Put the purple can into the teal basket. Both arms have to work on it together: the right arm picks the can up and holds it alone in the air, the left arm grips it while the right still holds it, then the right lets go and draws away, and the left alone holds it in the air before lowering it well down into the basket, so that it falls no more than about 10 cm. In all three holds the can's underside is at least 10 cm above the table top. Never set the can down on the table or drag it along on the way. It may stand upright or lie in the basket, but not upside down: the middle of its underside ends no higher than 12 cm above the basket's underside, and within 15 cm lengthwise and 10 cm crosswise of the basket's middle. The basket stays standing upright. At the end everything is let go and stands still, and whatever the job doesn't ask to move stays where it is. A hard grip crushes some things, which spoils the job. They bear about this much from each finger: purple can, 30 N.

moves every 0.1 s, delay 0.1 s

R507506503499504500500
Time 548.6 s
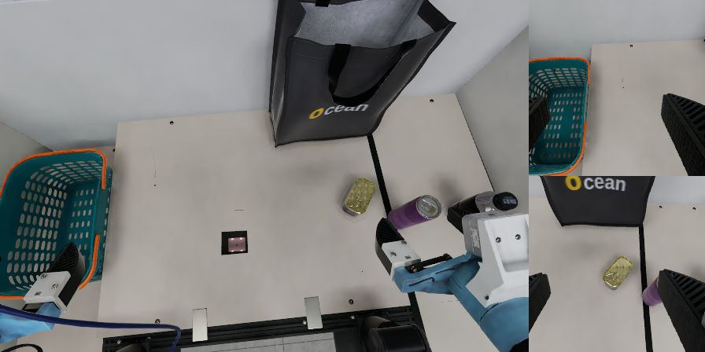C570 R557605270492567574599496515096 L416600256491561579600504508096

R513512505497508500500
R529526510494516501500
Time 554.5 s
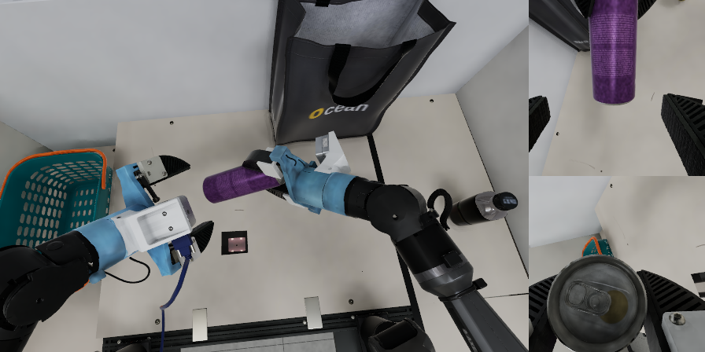C570 R493618294426555539546583469056 L468614282543571555532545417096

R497494500 L508496502
R498495500 L507496502
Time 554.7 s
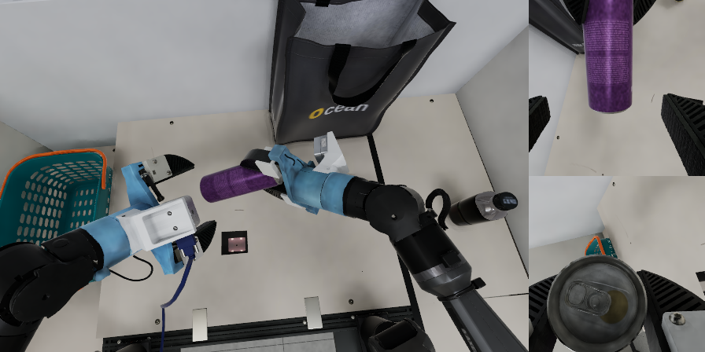C570 R492618294426554539545584468056 L469614282544571555531546417096

R498495500 L506497502
R498495499 L506498501
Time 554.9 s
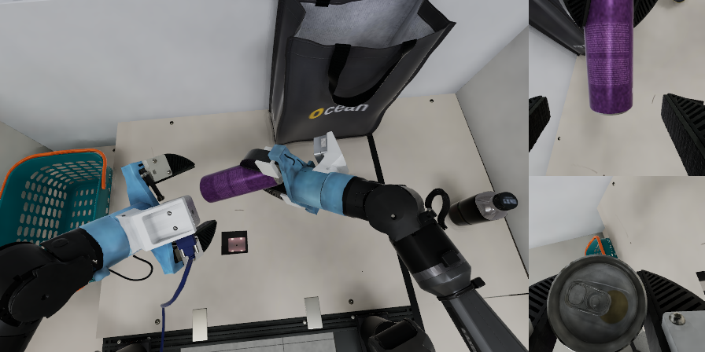C570 R492618294426554539545584468056 L469614282544571555531546417096

R498495499 L505499501
R499495500 L503499501
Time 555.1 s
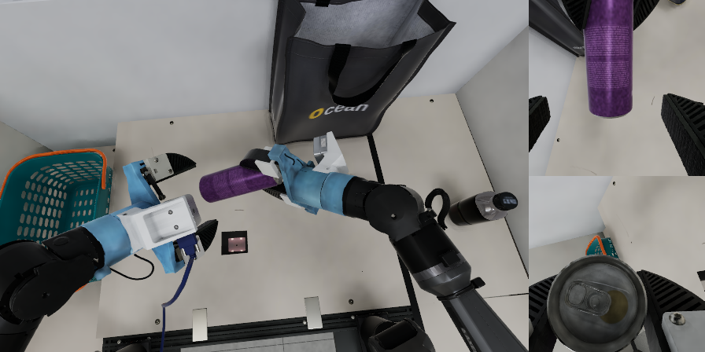C570 R492618294425554539544584468056 L469614282545571555531545416096

R499496500 L502499501
R499498499
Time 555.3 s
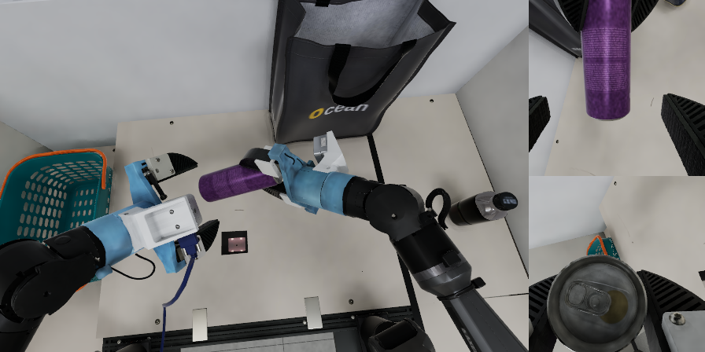C570 R492617294425554539544584468056 L470614283546571554530545416096

hold
hold
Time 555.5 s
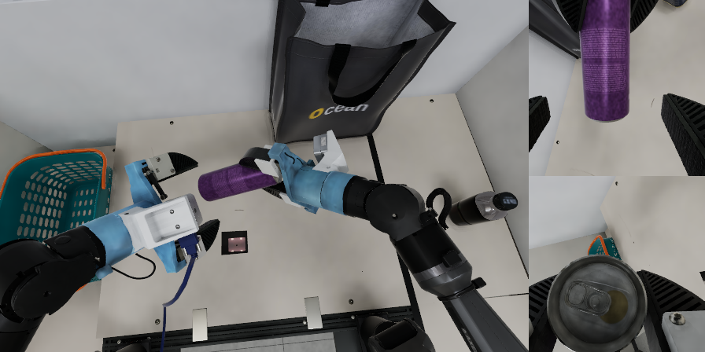C570 R492617294425553539544584469056 L470614283546570555530545416096

hold
L504503504501499500494
L507507508501499500494
L515517517501498500488
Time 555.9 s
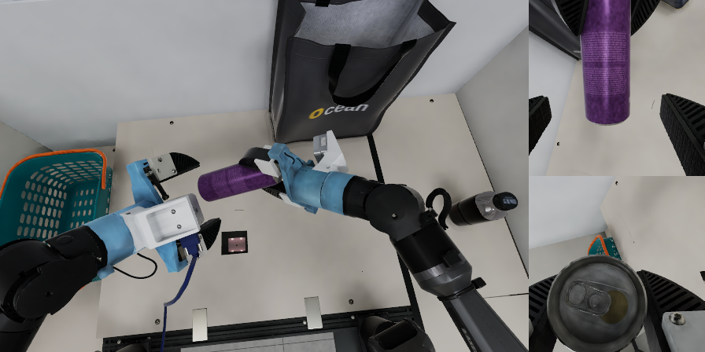C570 R492617294425553539544584469056 L471613283546569555530546417093

L519527524501497500488
L519532524500497501488
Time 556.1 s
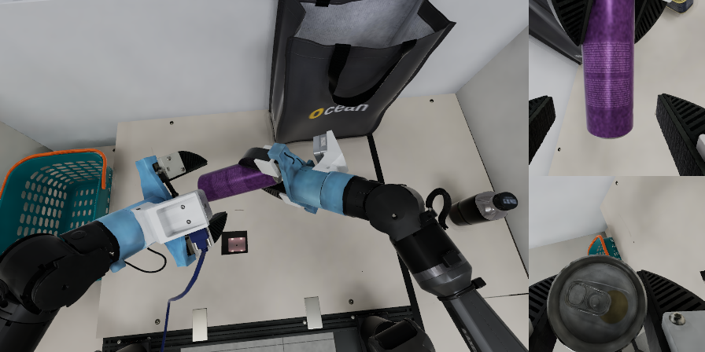C570 R492617294425553539544584469056 L474615286547568556531547417085

L515531522499498501489
L509522515499499501493
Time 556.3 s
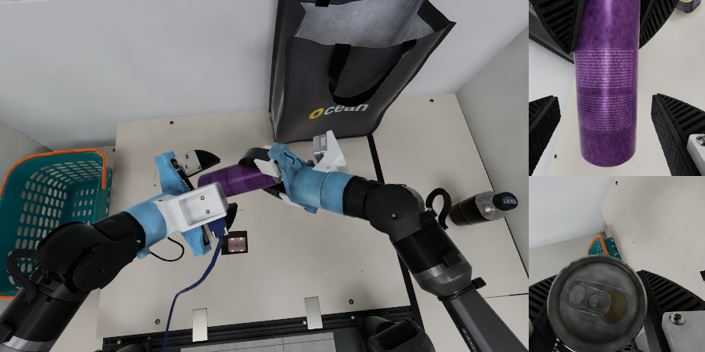C570 R492617294425553539544584469056 L478621290546568556532547417076

L505515510
L502509504500500501488
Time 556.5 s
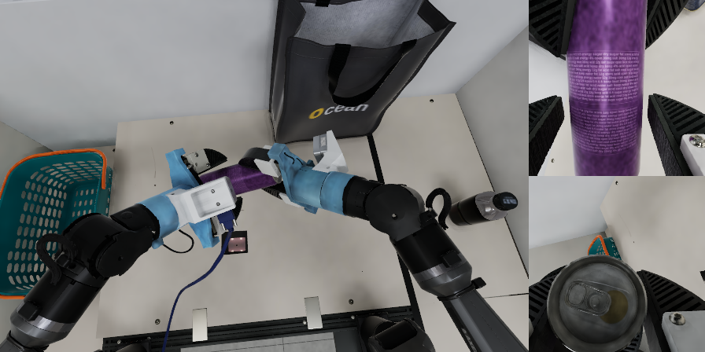C570 R492617294425553539544584469056 L480624293546569556532546417072

L500506501500500501494
L499505500500500501488
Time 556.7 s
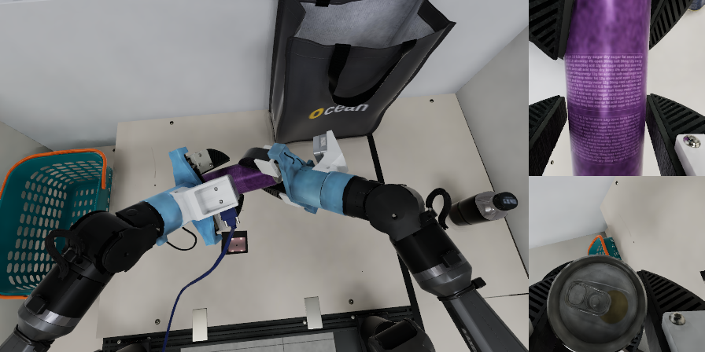C570 R492617294425553539544584469056 L480625294546569557532547418065

L498505499499500501488
L498505499499500501488
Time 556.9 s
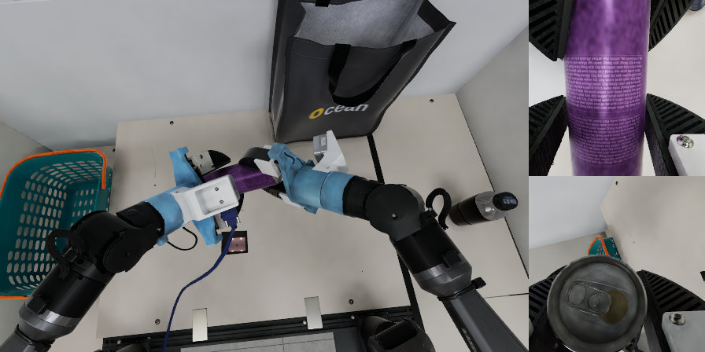C570 R492617295425553539543584469056 L481625294546568557532547418056

L497504500499499501488
L497504500499499501494
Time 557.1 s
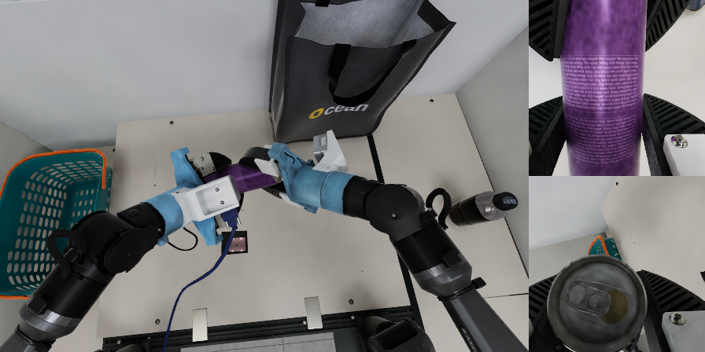C570 R492617295425553539543584469056 L481625294546568557532547418056

L498504500499499501494
L498504500499499501494
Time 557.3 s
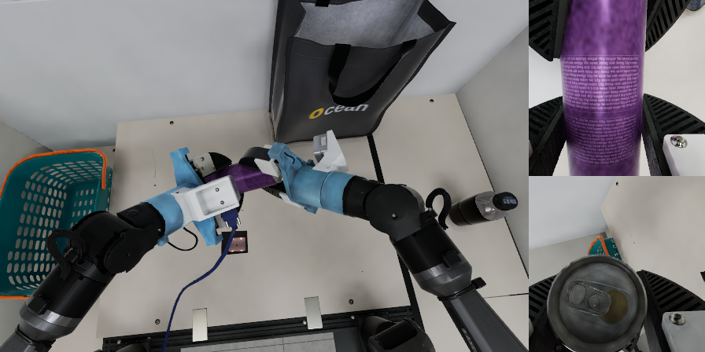C570 R492617295425553539543584469056 L481625294546568557532547418055

L498504500499499501504
L498503500
L498503500
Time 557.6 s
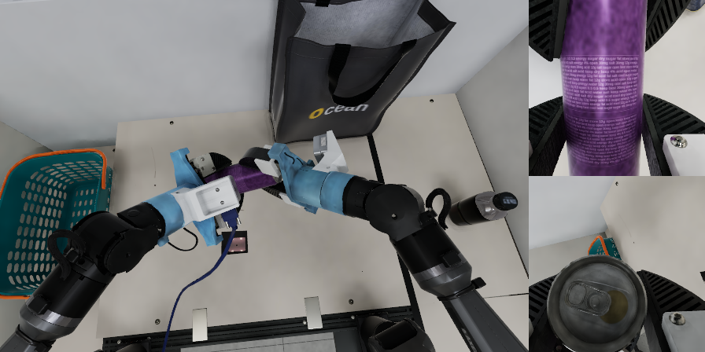C570 R492617295425553539544584469056 L481625294546569556532546417055

L498502500
L499502500
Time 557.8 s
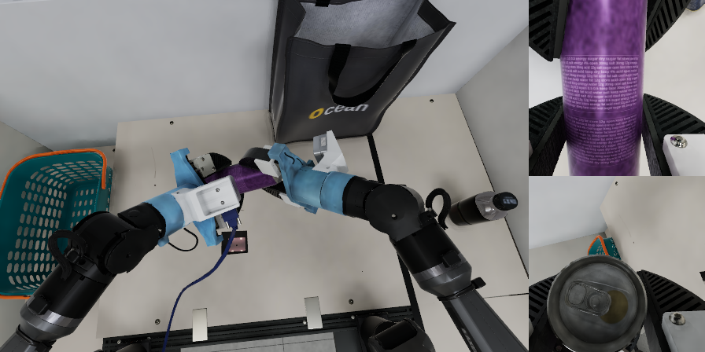C570 R492617294425553539544584469056 L481625293546569556532546417055

hold
hold
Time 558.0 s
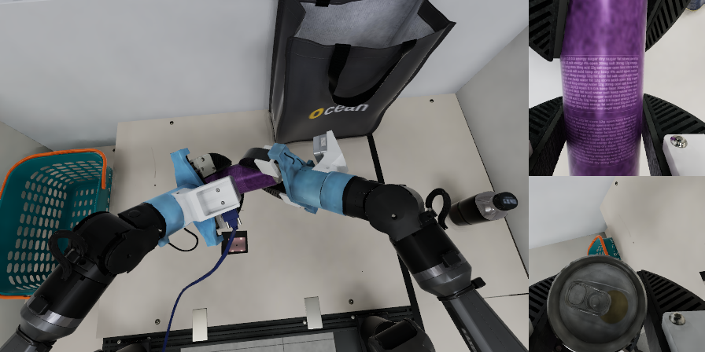C570 R492617294425553539544584469056 L481625293545569557532546418055

R500499500500500500534
R501499500500500500534
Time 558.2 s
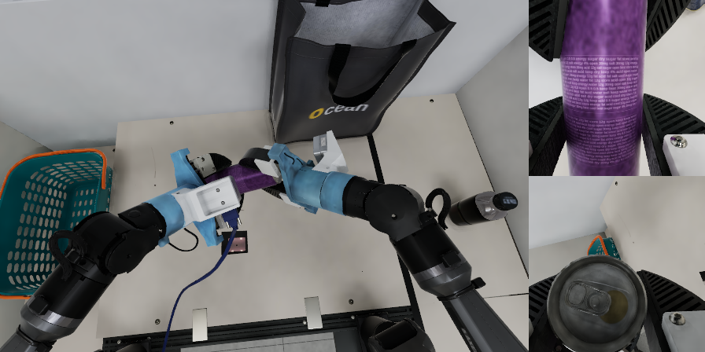C570 R492617294425554539544584468061 L481625293545569556532546417055

R501498500500500500523
R502497502501501500505 L501495499
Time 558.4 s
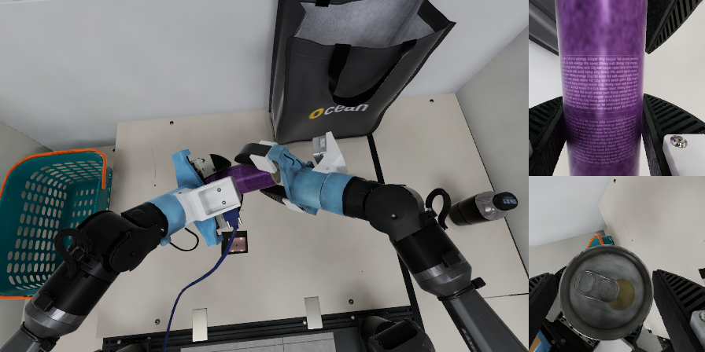C570 R492617293425554538544584468088 L480627293544570556532546417055

R508493500 L501494500
R515489497 L501494500
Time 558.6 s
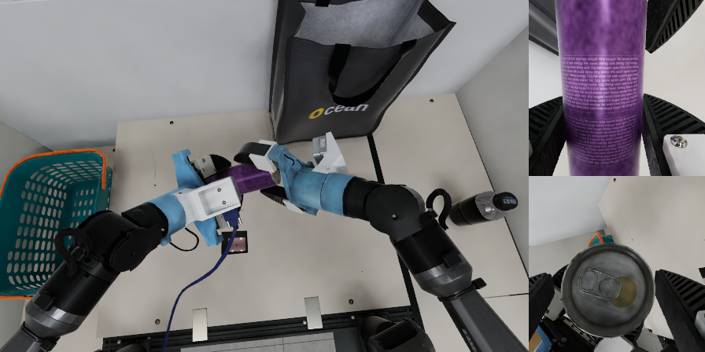C570 R492617293424554538544584468089 L480627294544570556532546417055

R531479487 L491495501501498498500
R544471480 L482495502500495498500
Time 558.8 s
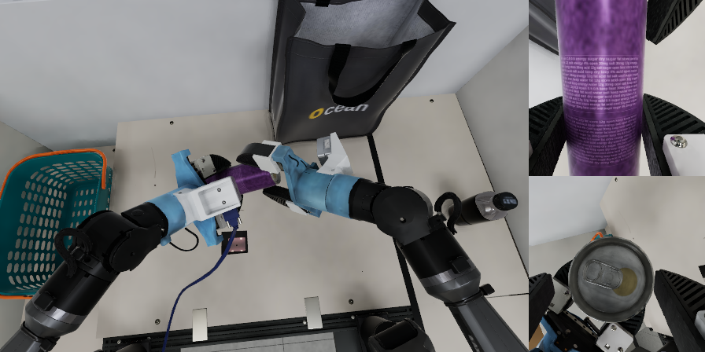C570 R494615292424553538543584468089 L480627294544570556532546417055

R549478477508498490500 L458497502498487496500
R549488477516495481500 L440499502495480495500
